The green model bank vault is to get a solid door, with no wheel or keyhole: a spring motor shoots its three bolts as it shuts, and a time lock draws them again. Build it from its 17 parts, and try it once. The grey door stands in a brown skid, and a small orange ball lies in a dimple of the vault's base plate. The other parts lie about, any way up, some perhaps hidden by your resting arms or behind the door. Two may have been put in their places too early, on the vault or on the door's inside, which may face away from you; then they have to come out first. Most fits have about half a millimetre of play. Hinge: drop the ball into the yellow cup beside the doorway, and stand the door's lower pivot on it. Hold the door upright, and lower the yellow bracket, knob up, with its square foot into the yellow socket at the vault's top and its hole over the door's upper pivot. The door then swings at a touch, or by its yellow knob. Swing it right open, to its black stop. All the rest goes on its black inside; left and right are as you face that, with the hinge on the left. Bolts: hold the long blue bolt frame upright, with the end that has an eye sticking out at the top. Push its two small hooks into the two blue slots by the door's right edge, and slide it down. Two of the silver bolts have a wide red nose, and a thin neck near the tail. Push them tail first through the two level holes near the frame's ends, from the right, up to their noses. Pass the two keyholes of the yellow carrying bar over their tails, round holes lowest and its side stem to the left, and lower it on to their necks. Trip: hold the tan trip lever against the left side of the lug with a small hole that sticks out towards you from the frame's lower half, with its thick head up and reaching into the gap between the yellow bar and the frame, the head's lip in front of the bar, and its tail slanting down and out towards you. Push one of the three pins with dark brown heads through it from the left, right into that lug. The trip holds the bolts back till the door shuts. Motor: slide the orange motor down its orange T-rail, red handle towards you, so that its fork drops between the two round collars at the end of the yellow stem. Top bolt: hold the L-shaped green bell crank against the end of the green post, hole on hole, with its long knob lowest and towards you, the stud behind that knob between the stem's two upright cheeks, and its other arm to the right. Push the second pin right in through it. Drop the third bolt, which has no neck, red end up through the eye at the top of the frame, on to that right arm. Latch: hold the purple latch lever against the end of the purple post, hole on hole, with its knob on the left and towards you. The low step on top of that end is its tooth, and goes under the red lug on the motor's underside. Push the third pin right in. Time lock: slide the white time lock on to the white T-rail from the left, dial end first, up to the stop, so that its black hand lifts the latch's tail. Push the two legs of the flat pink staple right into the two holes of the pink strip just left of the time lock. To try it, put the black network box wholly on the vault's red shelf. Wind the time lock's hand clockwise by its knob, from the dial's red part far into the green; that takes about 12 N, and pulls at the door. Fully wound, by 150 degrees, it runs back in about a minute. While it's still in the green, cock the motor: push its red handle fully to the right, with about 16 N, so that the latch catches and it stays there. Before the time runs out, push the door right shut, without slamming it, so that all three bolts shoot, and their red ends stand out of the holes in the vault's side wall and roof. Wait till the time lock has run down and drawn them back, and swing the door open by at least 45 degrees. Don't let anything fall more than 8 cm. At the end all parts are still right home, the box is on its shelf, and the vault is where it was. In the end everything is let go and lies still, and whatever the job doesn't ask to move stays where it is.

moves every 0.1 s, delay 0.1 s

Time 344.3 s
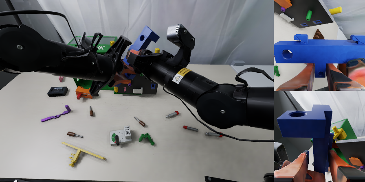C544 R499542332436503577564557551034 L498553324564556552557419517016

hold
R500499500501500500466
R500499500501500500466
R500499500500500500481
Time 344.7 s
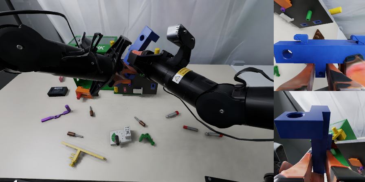C544 R499542332436503577564557551020 L497552325564556552557419516016

R499499500500499500481
R499499500500499500481
hold
hold
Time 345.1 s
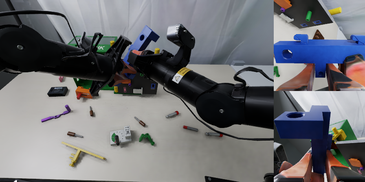C544 R499542332436502577564556552020 L498552325564556553557419516016

hold
hold
L500500499499500500521
L500500499500500500521
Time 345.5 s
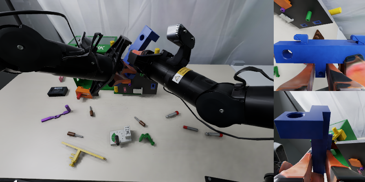C544 R499542332436503577564556552020 L497552325564556553557419516020

L500500499500500500516
R500497500
R501497500
R501497500
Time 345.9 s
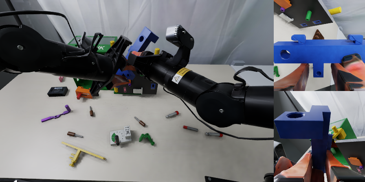C544 R499543332435504576565556552020 L498552325564556552557419516035

R501497500
R501497500
R501497500
R501497500
R501497500
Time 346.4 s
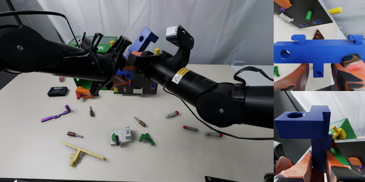C544 R499543332435504576564556552020 L498552325564556553557419516035

R501497500
R501497500
R501497500
R501497500
R501498500
R501498500
R501498500
R500498500
R501498500
R500498500
R500498500
R505508505501505496490 L490493492
R510517509500510492490 L479484485499499500500
R510519509500510491490 L479485484
R513527511499512489490 L472492494502497504540
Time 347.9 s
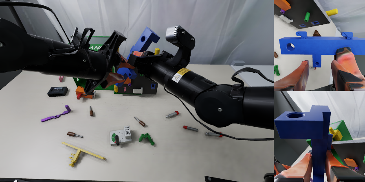C544 R502545335442506581571553547020 L493547321565554554555418515035

R515532513498514486490 L466498505507495507540
R512527510499511488490 L472502507506496507540
R513529510498511488490 L473505514509495509531
R514530511498512487490 L472506522512494510518
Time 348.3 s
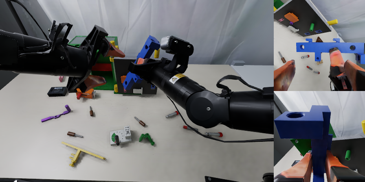C544 R505551338452512587581545538020 L485546323559554560559420513088

R512525508499510488490 L477505520511495509506
R514528510499511487490 L475503522513495509500
R515531511499513486490 L472502524516495511500
R517535513498515484490 L468502527518495514500
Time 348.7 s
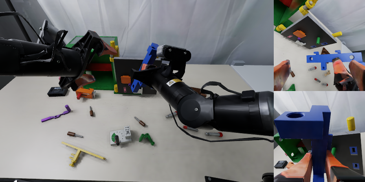C544 R509559342465518592590535527020 L477548330550551570566425507099

R518535514498516483490 L468501527519495515500
R518533515499517483490 L470500524519497516500
R518532515499517483490 L472500522519498516500
R519532515499516483490 L475501519518499516500
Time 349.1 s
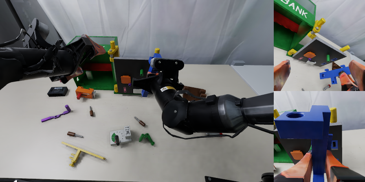C544 R516570347486524596598519509020 L466549338538542582578437496099

R520532516499516484490 L478501517517501517500
R514525518499511488490 L481503514517503518500
R509518521500507493490 L484505512516504518500
R506511520500503496490 L488509509515506518500
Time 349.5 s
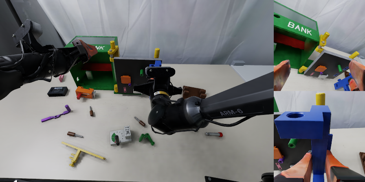C544 R521580353506526596600503493020 L457549343533529590588456482099

R504508517 L491510507514508519500
R501505510 L496513502513510519500
R499504504 L500515499511512518500
R498504501 L504519495510514517500
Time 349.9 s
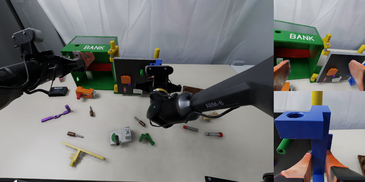C544 R522581357508525597600501492020 L455551344537521591592479468099

R499504501 L506522492508515516500
R499504500 L510527486507518515500
R499504500 L512529482505519513500
R499504500 L514529479503519510500
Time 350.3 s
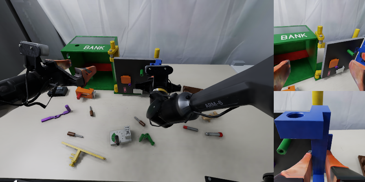C544 R522581357508525597600501492020 L457557341548520585588496452099

R499504500 L514527479501518507500
R499504500 L511524481500515505500
R499504500 L507516488499510503500
R500503500 L505514491498507502500
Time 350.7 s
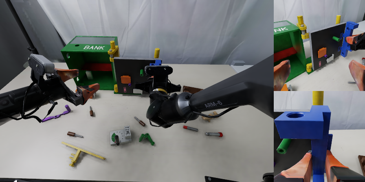C544 R522581357507525597600501492020 L462565333563523574575505434099

L504513493497506501500
L503514493497506500500
L503513494497505500500
L503512494497505500500
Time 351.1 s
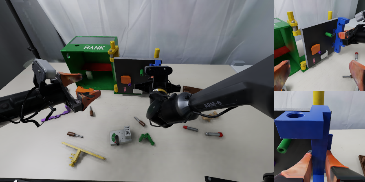C544 R522582357507525596600501492020 L463568330568524569570504429099

L502511495497504500500
L502511495497504500500
L502511496497503500500
L501509497498502500500
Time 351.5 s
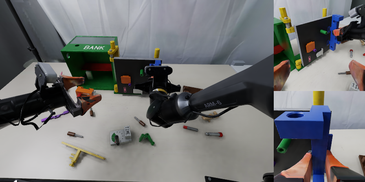C544 R522582357507525596600501492020 L464570328572526565566503425099

L499507499
L499505501
L498505501
L498505501
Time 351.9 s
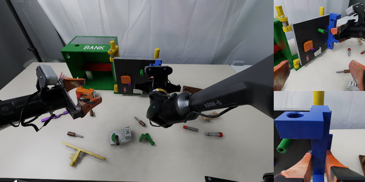C544 R522582357507525596600501492020 L465571328573526564565503424099

L498504502
L499504502
L499504502
L498504502
L498504502
L499504502
L499504502
L498504502
L498504502
R498501502500499500490 L499504502
R497503503500497500490 L499504502
R498503503 L498504502
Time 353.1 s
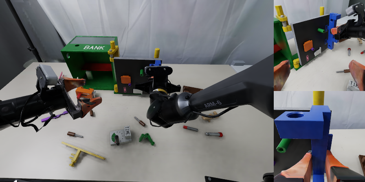C544 R522582358507526596600501493020 L465571328573526564565503424099

R498502502 L498504502
L499504502
L499504502
L499504502
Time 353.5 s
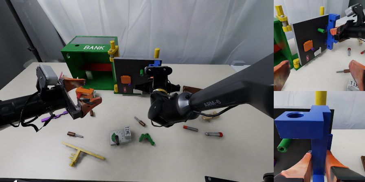C544 R521582358505526597600501495020 L465571328573526564565503424099

L498504502
L498504502
L498503501
L499502501
L499502501
L499502501
L499502501
L498502502
L498502501
L499502501
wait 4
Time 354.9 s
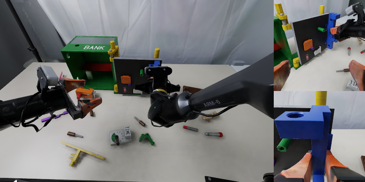C544 R521583358505526597600501495020 L465572328573526563565503424099

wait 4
R500500501
R501500503
R501499504
R500499504
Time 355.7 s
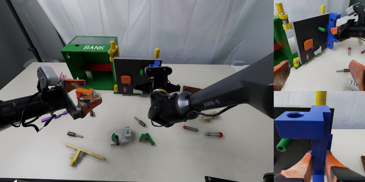C544 R521583359505526596600500495020 L464572328572526564566502425099

R499499504
R499499503
R500499503
R500498503
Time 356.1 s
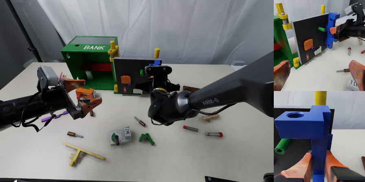C544 R521583359505526596600501495020 L464572328572526564566502425099

R501498503
R501498502
R501498501
R501498501
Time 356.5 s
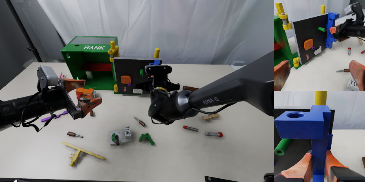C544 R521583360504526596600501495020 L464572328572526564566502425099

R501498501
R501498501
R501498501
R501498501
R501498501
hold
R501499503
R501499506501501500490
R501499508
R501499507
R502498504502501499490
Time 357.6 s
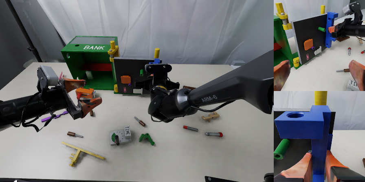C544 R521582362505526597600501495020 L464572328572526564566502425099

R502498502
R502498502
R500499501
R499499500501500500490
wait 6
R500507500499500499490
R501515500497501499490
R499521498495500499490
R498525497494499500490
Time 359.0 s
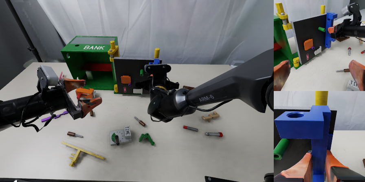C544 R521583362505526597600500495020 L464572328572526564566502425099

R497524496493498500490
R498522497493498499490
R498520497493498499490
R498520496493498499490
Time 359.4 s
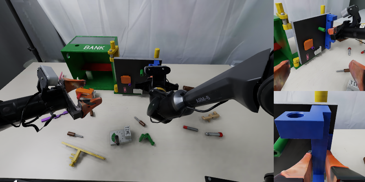C544 R521585362505526597600501494020 L464572328572526564566502425099

R498520496493498499490
R501509500498500500490
R503498503501501500490
R503499502
R503501502
R503501502
R503501502
R503501502
R503501502
R503500502
R503501502
R503501502
R503500502
R503501502
R503501502
R503501502
R503501502
R503501502
R500506499499500499490
R497511497497498499490
R496516496495498499490
R496521495493497499490
R503515497495499498490
R509510500498502498490
R508510499497502498490
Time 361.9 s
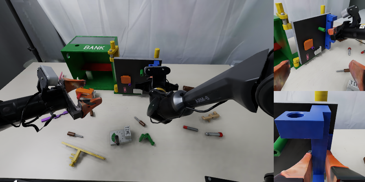C544 R521585362505525597600501494020 L464572328572526564566502425099

R508510499497501498490
R496512496496498499490
R486514494494494501490
R486514494494494500490
R487514494494495500490
R488514494494495500490
R494513496495497500490
R500512498496499499490
R499516497494498499490
R498520496493498499490
R500509498497499499490
R502498501501500500490
R502499501
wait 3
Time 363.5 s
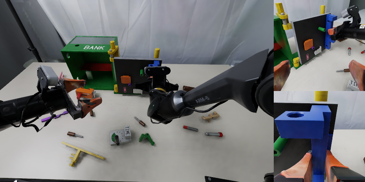C544 R521585362505525597600501495020 L464572328572526564566502425099

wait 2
R501500500500500499514
R501500500500500500512
R501500500500500499510
R500504498
R499506497
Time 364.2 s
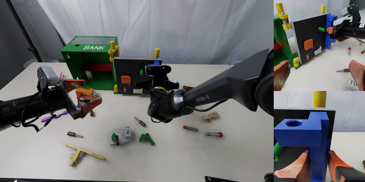C544 R522583363506522597600500494031 L464572328572526564566502425099

R499507497
R498507497
R498507497
R498507497
R499507497497500500500
R499508496497500500500
R499507497
R499507497
R499507497
R499507497
R499507497
R498507497
R498506497
R498504497
